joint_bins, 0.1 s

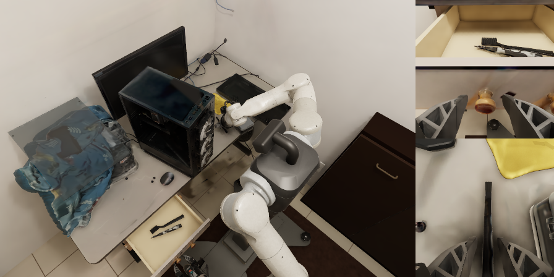R joints -18 -27 -13 -111 128 1 -62, 423 -270 14, 44 -17 -88, -37 -93 -1, 26. L joints 150 -83 -127 -98 -20 -13 -38, 128 411 -61, 84 -7 -54, -8 -100 0, 42. Camera -70 463 1194, 35 -43 -83, -77 -64 1

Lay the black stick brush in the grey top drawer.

128 127 128 128 128 128 127 0 128 128 128 128 128 128 128 129
